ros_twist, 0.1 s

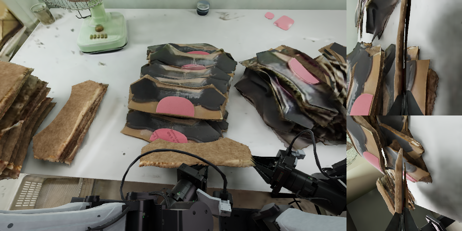R 169 -214 83, 54 77 -33, -51 -1 -86, 2. L 139 -73 99, 72 -54 -44, -55 -5 -83, 3. Camera 54 0 552, 47 5 -88, 6 -100 -2

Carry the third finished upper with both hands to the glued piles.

right_twist: {linear: {x: -0.004, y: -0.001, z: -0.025}, angular: {x: 0.00, y: -0.06, z: 0.00}}
right_gripper: {position: 0.000}
left_twist: {linear: {x: -0.004, y: -0.001, z: -0.023}, angular: {x: 0.00, y: 0.00, z: 0.00}}
left_gripper: {position: 0.000}
